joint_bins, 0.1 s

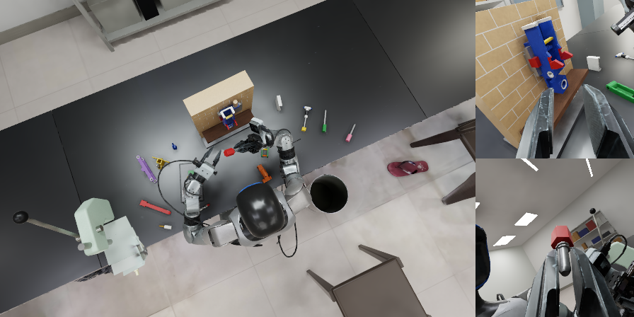R joints -37 -15 -17 -9 97 69 35, 233 -21 290, -5 82 57, 74 41 -53, 10. L joints -16 37 5 -42 -29 33 -36, 285 46 188, 57 -82 1, -78 -55 -30, 23. Camera 17 69 1189, 20 -8 -98, -41 -91 -1

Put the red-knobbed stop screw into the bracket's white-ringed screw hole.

134 129 130 128 113 126 143 0 132 130 140 133 116 124 115 70
